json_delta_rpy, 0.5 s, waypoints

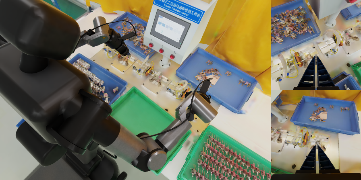R 491 -420 112, 61 12 -78, 19 -98 0, 6. L 510 72 111, 48 -23 -85, -41 -91 1, 4. Camera -58 -435 959, 39 31 -86, 62 -78 0

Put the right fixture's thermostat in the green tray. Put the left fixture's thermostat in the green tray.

{"right": {"position": {"x": -153.0, "y": 19.7, "z": 0.1}, "rotation": {"roll": 0.0, "pitch": 0.4, "yaw": 4.6}, "grip": 0.00}, "left": {"position": {"x": -134.1, "y": -133.2, "z": -2.4}, "rotation": {"roll": 0.6, "pitch": 0.3, "yaw": -17.6}, "grip": 0.00}}
